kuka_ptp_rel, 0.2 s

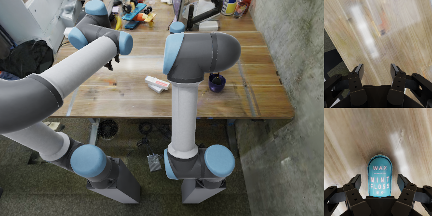R joints -180 -57 95 -128 -90 112, 639 -108 31, 0 0 -100, -93 36 0, 68. L joints -201 -92 108 -106 -90 -86, 479 212 232, 0 0 -100, 91 -42 -1, 52. Camera -198 -48 918, 52 2 -86, 0 -100 -2

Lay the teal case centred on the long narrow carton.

R: PTP_REL {A1 -0.02, A2 0.12, A3 0.20, A4 -0.32, A5 0.00, A6 -0.02}
L: GRIP(52.0)
